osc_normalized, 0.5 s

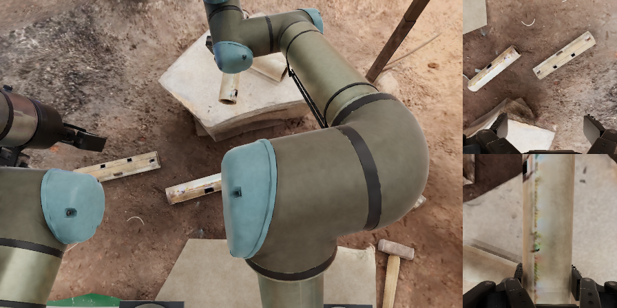R 744 27 116, 23 -7 -97, 16 99 -3, 53. L 405 324 295, 33 -5 -94, 35 94 7, 88. Camera 150 3 824, 37 4 -93, 1 -100 -4

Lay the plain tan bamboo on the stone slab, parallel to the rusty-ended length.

[-0.111, 0.136, -0.124, -0.060, 0.173, 0.823, 0.70, 0.181, 0.236, -0.792, 0.197, 0.245, -0.585, -1.00]
